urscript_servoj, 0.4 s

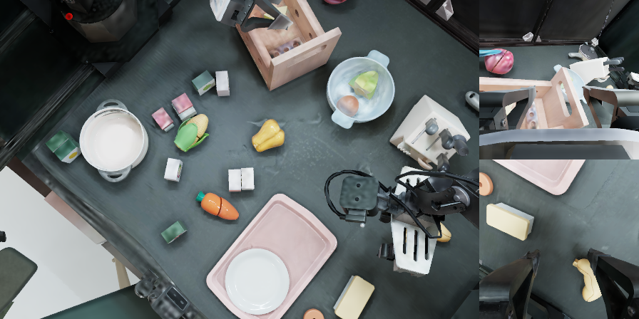R joints -15 0 32 19 66 -49, 8 -181 91, -32 -8 -94, 85 42 -32, 52. L joints 23 -29 69 -33 -19 -6, 162 177 162, 50 -76 -41, -57 -65 51, 63. Camera -107 17 731, 9 9 -99, 66 -75 -1
servoj([-0.2626, 0.0081, 0.5611, 0.3386, 1.1581, -0.8487]) # right
rq_move(45) # right
servoj([0.4029, -0.5088, 1.2095, -0.5838, -0.3302, -0.1000]) # left
rq_move(0) # left

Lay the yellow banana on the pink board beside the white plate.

servoj([-0.3116, -0.1300, 0.6734, 0.1662, 1.1080, -0.9691]) # right
